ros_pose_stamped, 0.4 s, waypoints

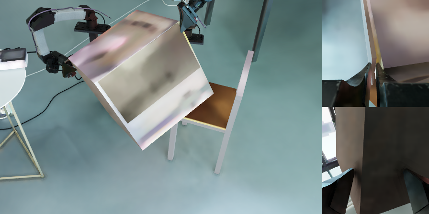R 264 -299 520, 38 91 -15, -92 39 2, 85. L 339 261 887, 54 -63 -57, -84 -42 -33, 8. Camera 1708 303 1802, -68 -6 -73, -12 99 4
right_pose: {position: {x: 0.2640, y: -0.2993, z: 0.5200}, orientation: {x: -0.413, y: 0.634, z: 0.367, w: 0.541}}
right_gripper: {position: 0.0853}
left_pose: {position: {x: 0.3393, y: 0.2615, z: 0.8867}, orientation: {x: 0.711, y: -0.527, z: 0.454, w: 0.105}}
left_gripper: {position: 0.0078}

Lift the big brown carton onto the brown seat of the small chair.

right_pose: {position: {x: 0.2854, y: -0.2965, z: 0.5712}, orientation: {x: -0.365, y: 0.646, z: 0.401, w: 0.538}}
right_gripper: {position: 0.0802}
left_pose: {position: {x: 0.3093, y: 0.2558, z: 0.9177}, orientation: {x: 0.684, y: -0.515, z: 0.504, w: 0.117}}
left_gripper: {position: 0.0000}
